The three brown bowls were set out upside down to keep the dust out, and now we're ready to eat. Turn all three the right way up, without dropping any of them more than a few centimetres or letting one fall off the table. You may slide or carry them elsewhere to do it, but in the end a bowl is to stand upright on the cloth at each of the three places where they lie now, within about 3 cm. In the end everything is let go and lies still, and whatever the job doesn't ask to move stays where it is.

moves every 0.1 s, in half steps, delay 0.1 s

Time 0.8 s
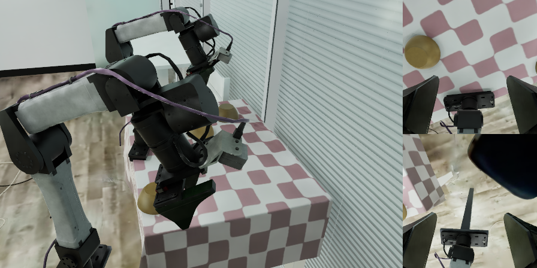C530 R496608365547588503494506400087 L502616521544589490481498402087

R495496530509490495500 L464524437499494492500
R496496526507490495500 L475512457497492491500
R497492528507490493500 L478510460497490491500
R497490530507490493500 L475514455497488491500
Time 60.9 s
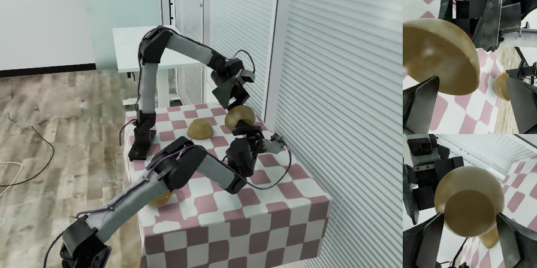C530 R540646511527469591547587516068 L528637522538530412452425454087

R500508500 L506488479497504493500
R500506502 L505484485497504493500
R500506502 L502486488497504493500
R500506500 L500488488497504493500
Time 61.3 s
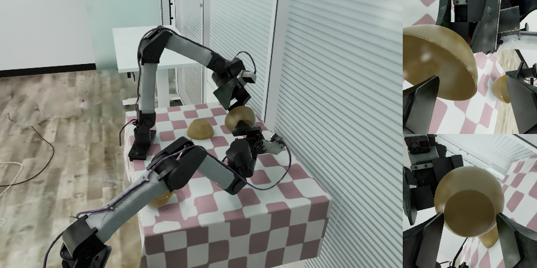C530 R540646511527469591546587516068 L529637520538529412452425454087

R500506500 L500488488499504494500
R500506500 L500488488499504496500
R500506500 L499490492499504496500
R500506500 L501494496
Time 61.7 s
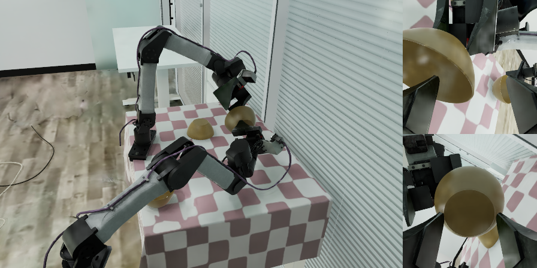C530 R540646511527469591546587516068 L529636519537529412450426455087

R500506500 L502494498
R500506502 L502496500
R500506500 L502496500
R500506500
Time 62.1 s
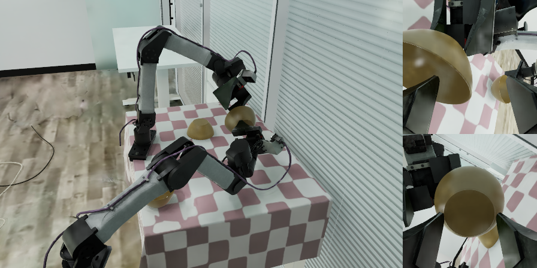C530 R540646511527469591546587516068 L529636519537528411450426456087

R500504500
hold
hold
hold
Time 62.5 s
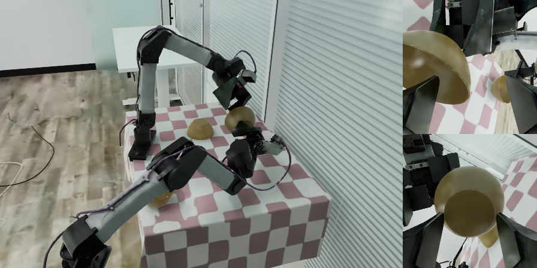C530 R540647511527470591546587515068 L529636519537528411450426456087

hold
hold
hold
hold
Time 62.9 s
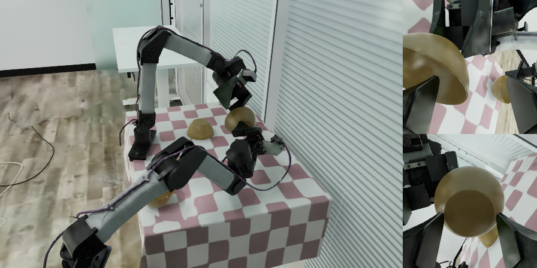C530 R540648511528470591545588515068 L529635519537527411449426456087

hold
hold
L501506504500504502483
L501510508500508502483
L501512508497508504475
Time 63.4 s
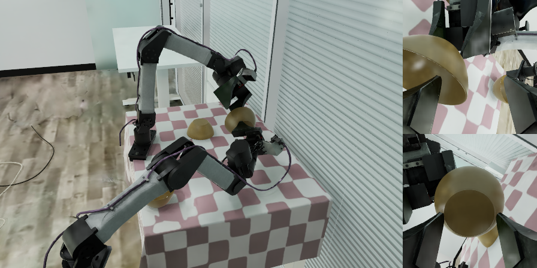C530 R540648511528470591546588515068 L530634519537527411446428456075

L493522505496504510484
L488522502496502512490
L489518502496500512500
L493516503496500512500
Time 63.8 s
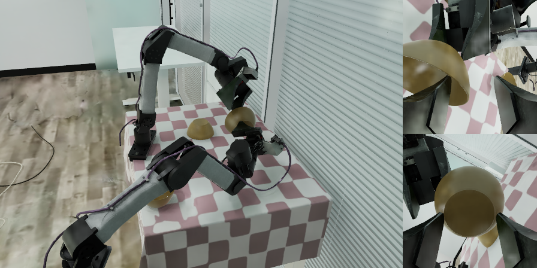C530 R540648511528470591546588515068 L530634519534527410443430457055

L495516503496498512500
L496514501496500510485
L498510502497498506485
L498506502497498504491
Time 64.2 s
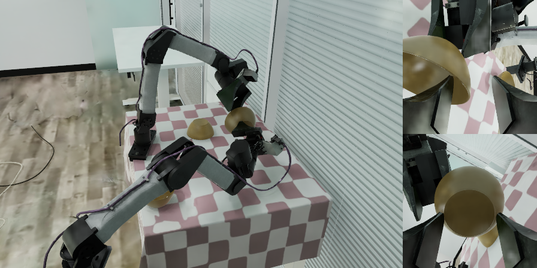C530 R540648511528470591546588515068 L529636519533528410445428458045

L500504502
L500504502
L500504502
L500504502500500502485
L500504500500500500485
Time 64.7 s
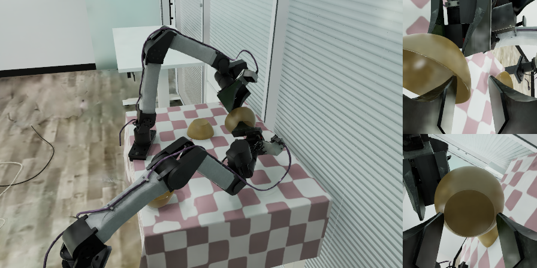C530 R540648511528470591546588515068 L529636519533527410447426458038

L502502500500500500490
hold
hold
hold
L500502500500500500475
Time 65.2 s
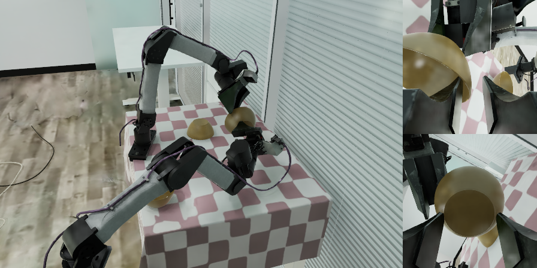C530 R540648511528470591546588515068 L529636519533527410447426458025

L500502500500500500475
L500500500500500500488
L498498498503502496495
L500500500503502496495
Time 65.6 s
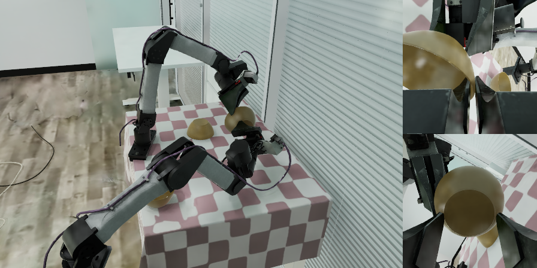C530 R540647511527469591547587515067 L529636519533527410449425459006

L500500500503502494495
R502502502499498504520
R502502502499498504520
R502502502500498502518
hold
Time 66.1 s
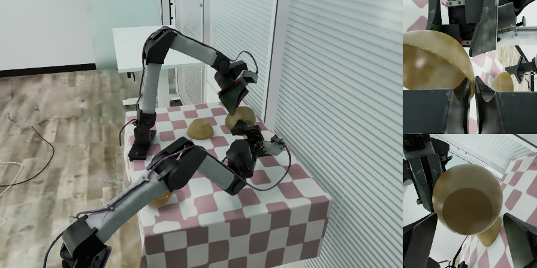C530 R540648511527471592545588515086 L529637519533527410446427459006

R498494500
R498494500
R498494500
R503494480 L499496504507498507495
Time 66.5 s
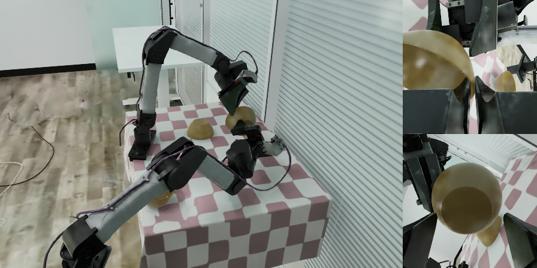C530 R541648511528471592545588514086 L529637520533527410445428458006

R509498461 L499494508516496511495
R508500455 L499496520530494513495
R509500449 L501500533542492515495
R506488452 L496506546550492518495
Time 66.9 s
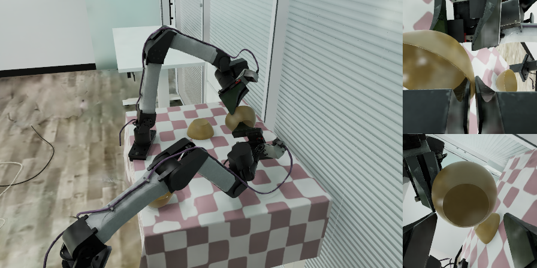C530 R542650508528472592543589514086 L530637521534535413449429452006

R498478461505500493500 L492512558556492519495
R493470470506498491500 L487522575557492522495
R492462474506498491500 L485532589557492524495
R494456477506498489500 L485542599555492523495
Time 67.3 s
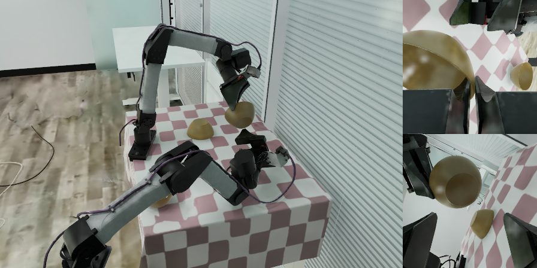C530 R543654503529474592541590513086 L530636528534557425455440434006

R493456479506500489500 L484546607553492523495
R495458481506500489500 L484540593543494519495
R493462483506500491500 L487536591542496517495
R494464485506500491500 L488534595542496515495
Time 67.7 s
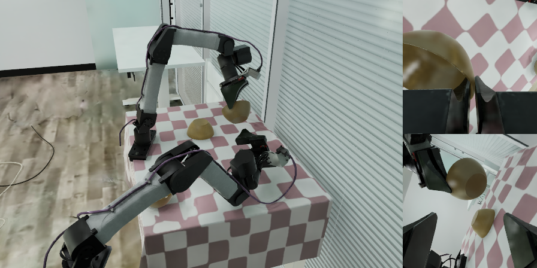C530 R543653502528473592542590513086 L529641542530575441463453420006

R494464485506500491500 L490532594542496515495
R494462487506500491500 L489534600542496515495
R494464487506500491500 L489536602544496516495
R494464487506500491500 L489536600542496515495
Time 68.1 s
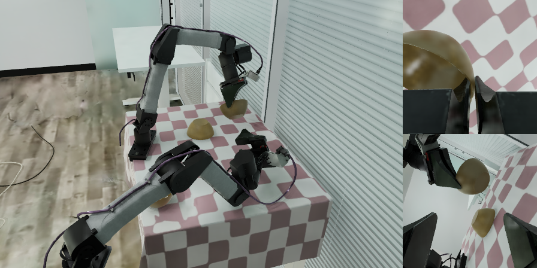C530 R543653502528473592542590513086 L529645554527586456467465412006

R495466491506500491500 L489538602544496517495
R497474495503500492500 L492538606546496516495
R498490500 L496534599544496514495
R497504504 L497538601549494512495
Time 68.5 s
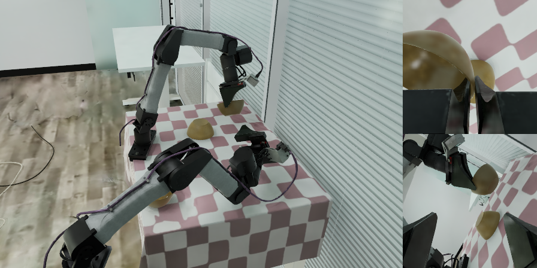C530 R543647500527469591546587516086 L527651565520594471471478407006

R499512506 L504540608555494513495
R499512508 L505534592547496510495
R499512508 L503540592549494512495
R498512510 L501542591555494513495
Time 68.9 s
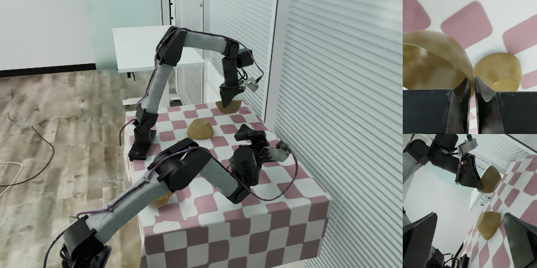C530 R542646500527469591546587516086 L527656575515598489474493404006

R498512512 L499552589560492516495
R498512512 L497560581560490518495
R498512512 L500546563550492515495
R498512512 L504538547537494506495
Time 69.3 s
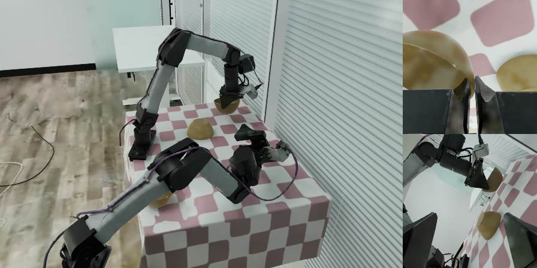C530 R542646500527469591546587516086 L526663585507599510475511404006

R498512510 L508532538528494503495
R501512508 L507532532522494502495
R501512506 L506530527520494501495
R501512506 L503530521516496501495
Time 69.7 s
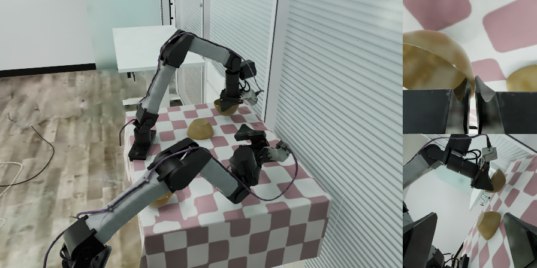C530 R542646500527469591546587516086 L526668587505598518475519405006

R501512506 L501528518514496502495
R501512506 L503526517514496502495
R501512506 L503522517514496502495
R501512504 L499522516514496502495
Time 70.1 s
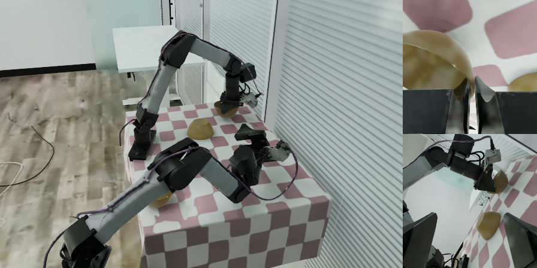C530 R543646500527469591547587516086 L526671588505598519475520405006

R502512502 L499522516514496502495
R502512500 L500520514512496502495
R502512500 L502516514512496502495
R502510500 L500512514512496502495
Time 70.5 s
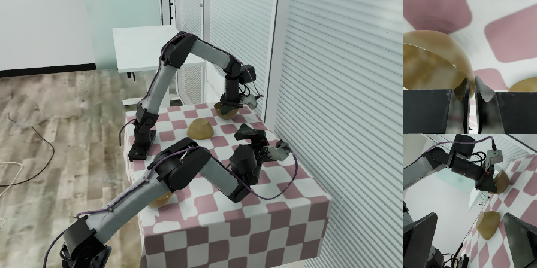C530 R543646501526470592546587516086 L526672588506598520476520405006

R502510500 L500510514512496504495
R502510500 L498510514512496504495
R502510500 L498510514512496504495
R502510500 L498508512510496502495
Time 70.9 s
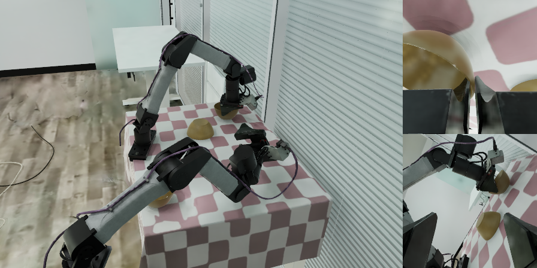C530 R543646501526470592547587516086 L526673589505598521476521405006

R500510500 L499504508508498501495
R500510500 L499502504
R500506500
R500504500
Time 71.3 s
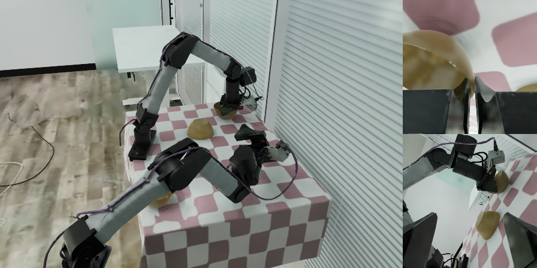C530 R543647501527470592546587515086 L526674590504597525477525406006

hold
hold
L498500498500500500531
L500500498500500500531
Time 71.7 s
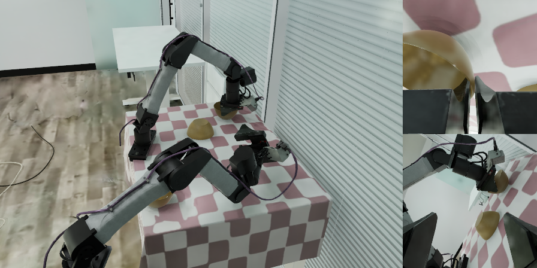C530 R543647501527470592546587515086 L526674590504597525477526406009

L500500498498500500524
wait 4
L501474496
L501452494
L488412478494496499540
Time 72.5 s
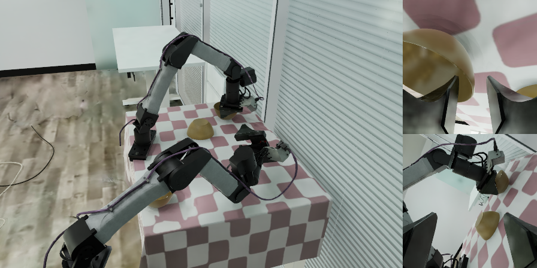C530 R543647501527470592546587515086 L526674590504597525477526406035

L474376461490494500540
L453380443486490500535
L434392432482488499513
L422418424480488501507
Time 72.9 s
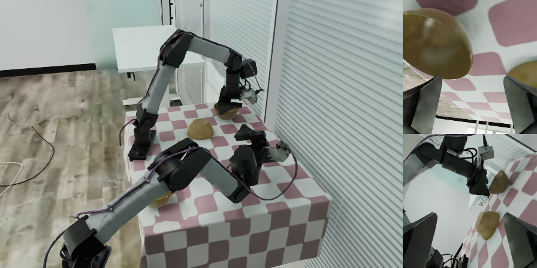C530 R543647501527470592546587515086 L524663586503597523480523405083

L433448438481490503500
L428472433479490507500
L426484431479490505500
L421484426479488505500
